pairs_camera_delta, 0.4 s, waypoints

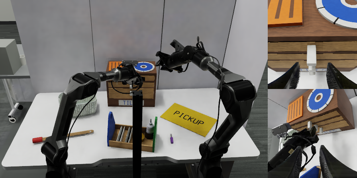R 124 -110 1132, -49 13 86, 78 51 37, 26. L -13 -42 1309, 3 15 99, 100 3 -3, 39. Camera 870, 0 -84 -54

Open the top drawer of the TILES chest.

R: position x=+0 y=+0 z=+0 grip=-1 | L: position x=-2 y=-7 z=+18 rotation rx=+1.5 ry=-0.8 rz=-1.0 grip=-3
